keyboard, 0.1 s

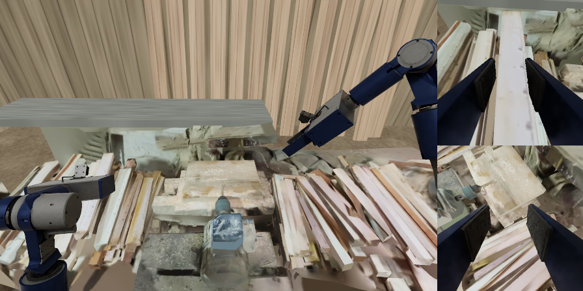R 204 307 491, -49 82 29, 50 -1 87, 42. L -358 418 473, -14 52 84, 99 -1 17, 33. Base. Camera 494, 0 53 85, 100 -1 0

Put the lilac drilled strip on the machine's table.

R> x1 L> d10 r10 w6 k1 e3 x32
